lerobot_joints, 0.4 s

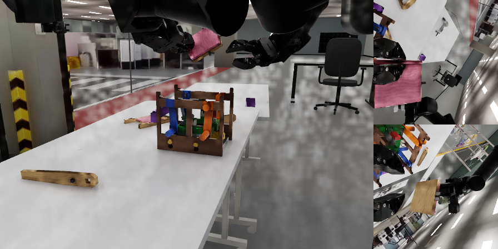R joints 4 -85 54 -121 11 -22 -36, 314 -155 268, 67 74 -6, 52 -41 75, 37. L joints -39 29 -39 -90 47 44 -59, 435 -48 299, -14 -97 -22, -86 1 50, 7. Camera 174 842 318, 27 -92 -27, -96 -28 0
{"right_j1.pos": 3.5, "right_j2.pos": -84.7, "right_j3.pos": 53.7, "right_j4.pos": -121.0, "right_j5.pos": 11.1, "right_j6.pos": -22.4, "right_j7.pos": -36.1, "right_grip.pos": 38, "left_j1.pos": -39.3, "left_j2.pos": 29.3, "left_j3.pos": -38.9, "left_j4.pos": -89.7, "left_j5.pos": 47.1, "left_j6.pos": 44.1, "left_j7.pos": -59.4, "left_grip.pos": 7}

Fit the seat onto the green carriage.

{"right_j1.pos": 4.0, "right_j2.pos": -83.2, "right_j3.pos": 54.5, "right_j4.pos": -119.3, "right_j5.pos": 11.1, "right_j6.pos": -15.9, "right_j7.pos": -32.4, "right_grip.pos": 39, "left_j1.pos": -41.1, "left_j2.pos": 30.7, "left_j3.pos": -41.4, "left_j4.pos": -93.2, "left_j5.pos": 42.7, "left_j6.pos": 44.1, "left_j7.pos": -57.4, "left_grip.pos": 0}
